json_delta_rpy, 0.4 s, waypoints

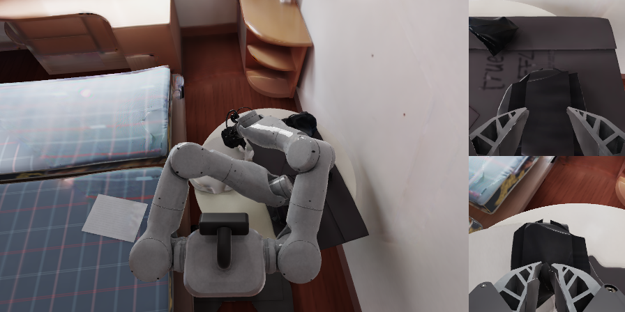R 573 -23 152, 41 28 -87, 56 -83 0, 13. L 240 -286 166, 14 -48 -86, -96 -28 0, 43. Camera -84 -33 1200, 46 1 -89, 1 -100 -1

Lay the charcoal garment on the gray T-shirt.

{"right": {"position": {"x": 0.1, "y": -16.3, "z": 2.3}, "rotation": {"roll": -0.5, "pitch": -0.4, "yaw": -0.5}, "grip": 0.00}, "left": {"position": {"x": -0.1, "y": 0.0, "z": 0.1}, "grip": 0.55}}
